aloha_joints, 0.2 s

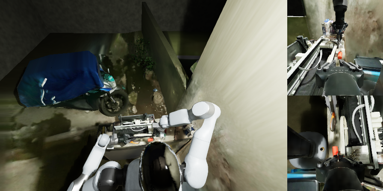R joints 59 74 -124 116 87 -14 -16, 335 -66 95, -4 27 -96, 100 2 -4, 5. L joints 91 -45 -35 -116 -18 13 63, 314 102 111, 20 -87 -45, -98 -22 0, 14. Camera -46 65 1226, 62 -4 -79, -3 -100 3
[1.582, -0.787, -0.608, -2.017, -0.318, 0.220, 1.101, 0.14, 1.026, 1.300, -2.170, 2.028, 1.523, -0.252, -0.275, 0.04]

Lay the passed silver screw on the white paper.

[1.490, -0.809, -0.499, -2.015, -0.280, 0.257, 1.088, 0.15, 0.977, 1.323, -2.108, 2.013, 1.489, -0.246, -0.254, 0.00]
